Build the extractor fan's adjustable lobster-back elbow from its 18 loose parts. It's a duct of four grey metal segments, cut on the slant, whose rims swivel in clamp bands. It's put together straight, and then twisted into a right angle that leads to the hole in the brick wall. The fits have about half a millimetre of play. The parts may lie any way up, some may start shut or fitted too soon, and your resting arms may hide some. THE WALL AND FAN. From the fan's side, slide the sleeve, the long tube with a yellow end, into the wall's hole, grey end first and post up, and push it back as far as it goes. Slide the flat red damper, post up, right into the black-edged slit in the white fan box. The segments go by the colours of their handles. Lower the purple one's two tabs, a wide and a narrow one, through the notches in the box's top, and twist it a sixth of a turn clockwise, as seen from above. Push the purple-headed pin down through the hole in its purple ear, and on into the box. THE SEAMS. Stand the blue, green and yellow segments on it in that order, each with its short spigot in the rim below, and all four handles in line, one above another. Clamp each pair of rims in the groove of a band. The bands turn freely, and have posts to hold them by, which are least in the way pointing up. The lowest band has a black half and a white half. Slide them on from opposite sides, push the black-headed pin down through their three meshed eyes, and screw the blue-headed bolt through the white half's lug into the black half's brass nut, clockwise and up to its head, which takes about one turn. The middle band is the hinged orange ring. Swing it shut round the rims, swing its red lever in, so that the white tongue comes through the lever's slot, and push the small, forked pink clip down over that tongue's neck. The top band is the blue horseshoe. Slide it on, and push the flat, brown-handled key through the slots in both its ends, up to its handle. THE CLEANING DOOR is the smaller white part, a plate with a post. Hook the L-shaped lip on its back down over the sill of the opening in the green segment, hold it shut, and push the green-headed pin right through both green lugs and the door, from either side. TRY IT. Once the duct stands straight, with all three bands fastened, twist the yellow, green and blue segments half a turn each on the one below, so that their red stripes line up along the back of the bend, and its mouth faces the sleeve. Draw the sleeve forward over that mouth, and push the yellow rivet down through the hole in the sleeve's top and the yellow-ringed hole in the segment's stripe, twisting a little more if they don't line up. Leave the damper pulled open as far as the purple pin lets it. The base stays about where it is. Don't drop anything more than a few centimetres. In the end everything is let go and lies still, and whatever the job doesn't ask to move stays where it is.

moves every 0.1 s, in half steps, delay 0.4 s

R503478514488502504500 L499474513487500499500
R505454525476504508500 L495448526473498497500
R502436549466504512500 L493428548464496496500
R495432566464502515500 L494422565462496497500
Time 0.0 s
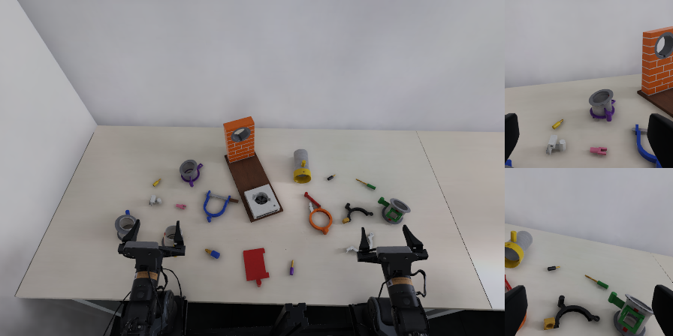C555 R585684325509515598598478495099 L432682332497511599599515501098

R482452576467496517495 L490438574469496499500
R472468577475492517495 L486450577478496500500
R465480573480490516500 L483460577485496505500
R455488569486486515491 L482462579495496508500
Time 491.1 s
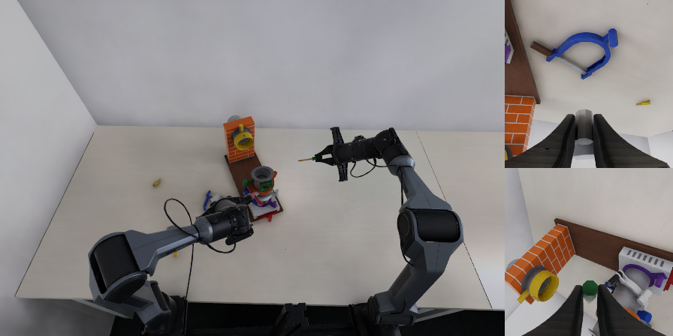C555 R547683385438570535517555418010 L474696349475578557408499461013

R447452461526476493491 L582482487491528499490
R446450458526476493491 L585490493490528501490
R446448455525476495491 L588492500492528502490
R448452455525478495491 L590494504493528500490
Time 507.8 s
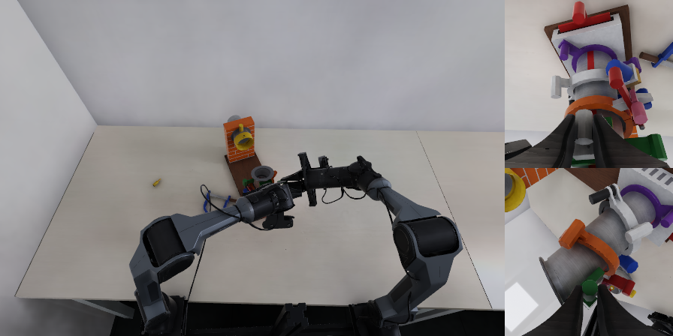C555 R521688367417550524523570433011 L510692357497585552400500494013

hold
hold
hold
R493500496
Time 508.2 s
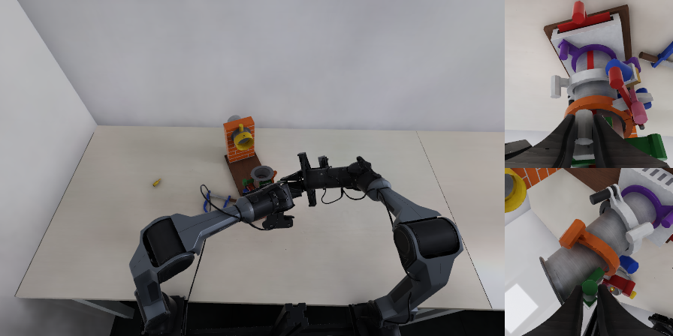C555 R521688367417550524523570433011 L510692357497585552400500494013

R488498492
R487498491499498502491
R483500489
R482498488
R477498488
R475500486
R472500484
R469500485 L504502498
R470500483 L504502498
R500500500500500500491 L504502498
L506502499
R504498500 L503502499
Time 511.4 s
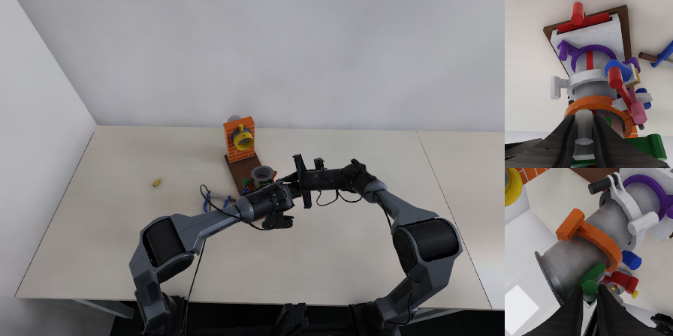C555 R517688365417551524523570432011 L510692357497585552400499495013

hold
hold
hold
hold
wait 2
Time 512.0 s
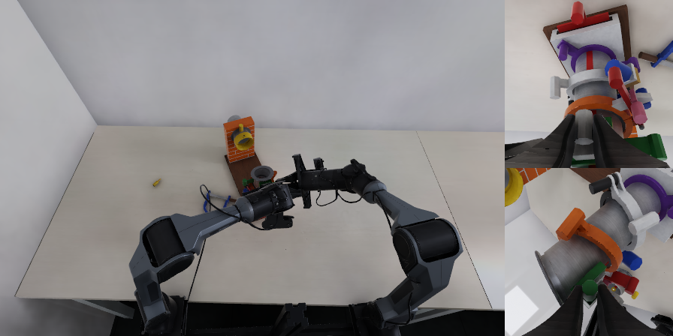C555 R517688365418551525523570432011 L509692357497585552400499495013

R503500499
R504498500 L500500500
R504500500500498500514 L500500500500500500514
R504500500500498500513 L500500500500500500508
R504498500499498502510 L501500498500500500505
R506498502 L501492498
R506498502 L501490498
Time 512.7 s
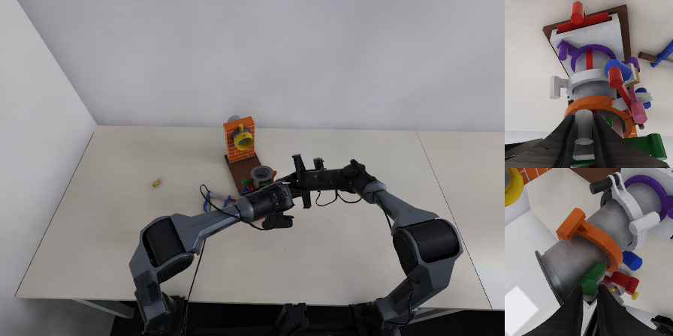C555 R517688365418551525523570433017 L509693357496585552400498495019

L499490497
L499490497
R503504499 L500492500
R503504502 L498494499
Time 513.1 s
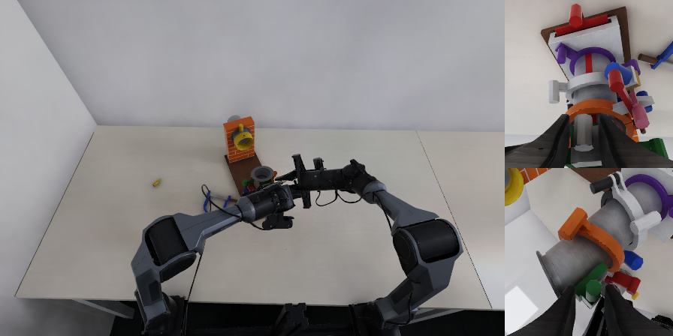C555 R517688365418551525523570433022 L510694357496586552400498495021

R503506502 L498496499
R503506502
R502506501
R502504501
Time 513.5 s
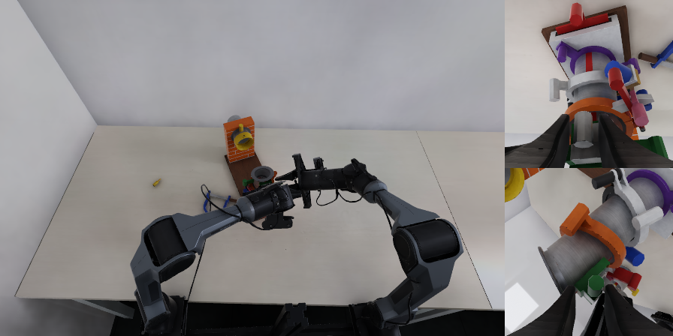C555 R517687365417550524523570433022 L510693357496585552400498495021

R502504501
hold
R520490494507498497500 L494478484500494496500
R540476486513496494500 L488458466500488493500
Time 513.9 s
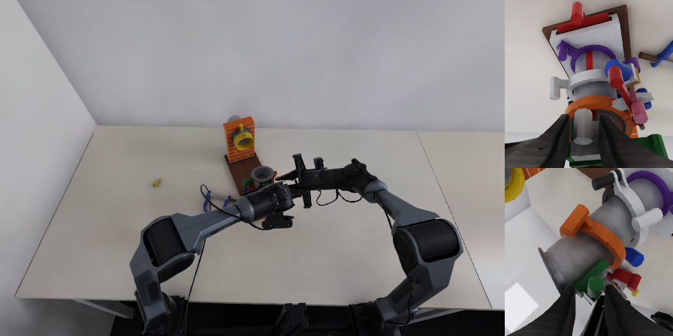C555 R517687365417550524523571433022 L509692357497585552400499495021

R538472482524490492505 L476460460501476487500
R525474480533484490505 L462472459502468482500
R512482482539480487506 L454488465500460478500
R509486482542480487500 L451496468500458478500
R506488483542480487505 L451498473501458479500
R508486484542482487500 L453502474502458478500
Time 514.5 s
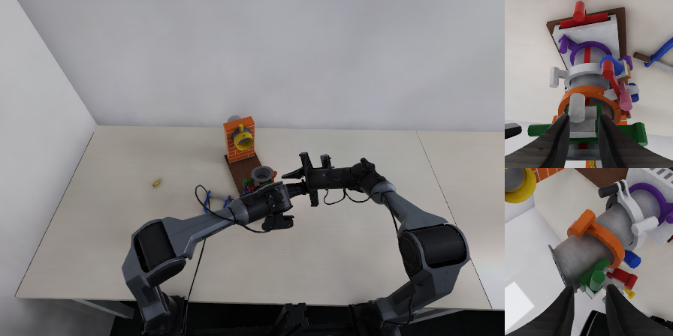C555 R522684364418550527527577442026 L507686353498585553402507484021

R509486487542484487505 L453504477504458479500
R508484488542484487500 L454506480504458479500
R508484491542484487505 L458508484504460479500
R507484493542486487500 L460510488504460479500
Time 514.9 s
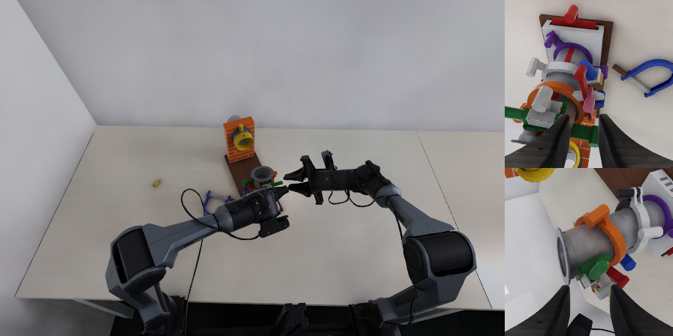C555 R524682362418549529540586467033 L497685348495585553412521458021

R508486491543486485506 L461512494506458480500
R508486491543486485500 L462514497506456480500
R508486491543486485505 L465516499506456480506
R508484491543486485500 L467518503506456480506
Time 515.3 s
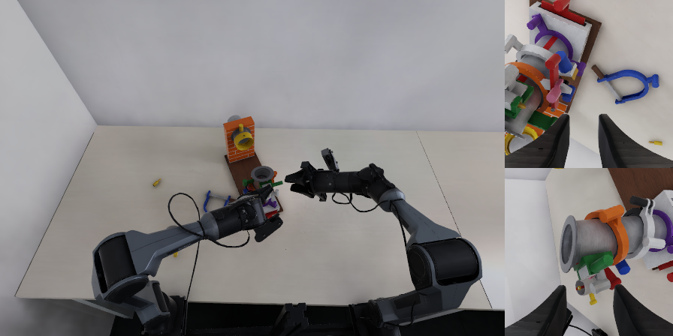C555 R524680360418549531548587489038 L490686345493585553425530441021

R508484491543486485505 L469520504506456480506
R510486492543486485500 L471520505507458478500
R510486492541486484506 L472520506509458479505
R508486491541486484500 L472520506509458479500
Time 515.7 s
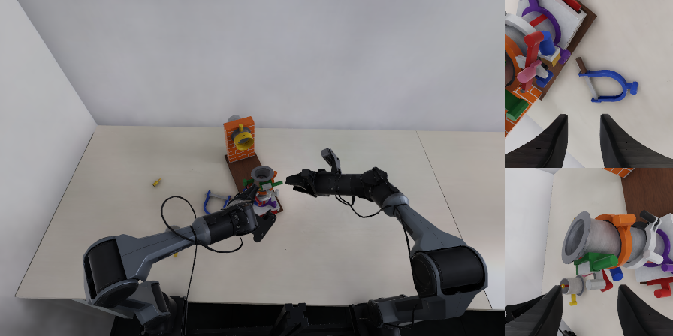C555 R525678359419548534555582514044 L484689344488584553445539426026

R508486491541486484505 L472520506509458479500
R509488489541486484500 L471520505509458479500
R508488491541486484505 L472520503511458479506
R508488491542488482500 L472518503511456479506
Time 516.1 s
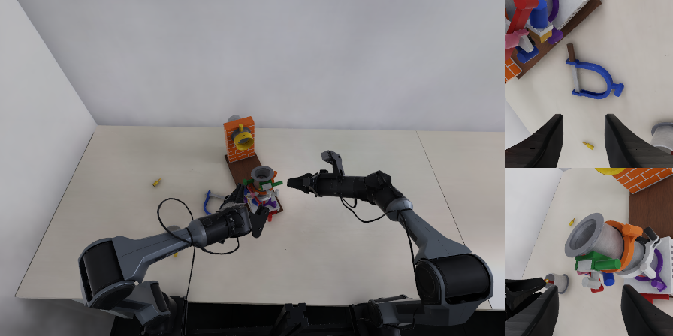C555 R527676358420547537559571538051 L479692344483584552470546417032

R508488491542488482506 L472518503511456479506
R508488491540488483500 L472518503511458479500
R507490493526492489500 L470520502511458479500
R505492496513498494500 L471520500511458479500
